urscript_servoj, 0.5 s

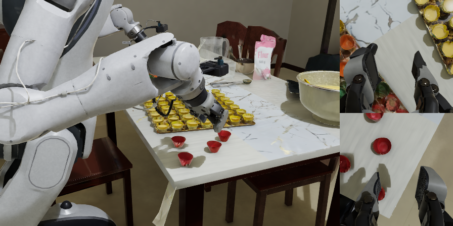R joints -110 -73 111 -136 -56 -29 71, 321 -275 127, 58 29 -76, 48 -88 4, 51. L joints 94 -59 -115 -109 41 -42 -67, 400 387 149, 59 -34 -74, -53 -85 -4, 44. Camera -46 -941 450, 32 87 -37, 94 -35 0
servoj([-1.9227, -1.2780, 1.9384, -2.3701, -0.9819, -0.5029, 1.2476]) # right
rq_move(147) # right
servoj([1.6370, -1.0293, -2.0126, -1.8961, 0.7208, -0.7316, -1.1742]) # left
rq_move(162) # left

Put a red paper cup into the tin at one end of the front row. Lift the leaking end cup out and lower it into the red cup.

servoj([-1.8593, -1.1157, 1.6613, -2.3657, -1.0331, -0.3855, 1.3469]) # right
rq_move(149) # right
servoj([1.7483, -0.9175, -1.8444, -2.0146, 0.7491, -0.6617, -1.1918]) # left
rq_move(164) # left
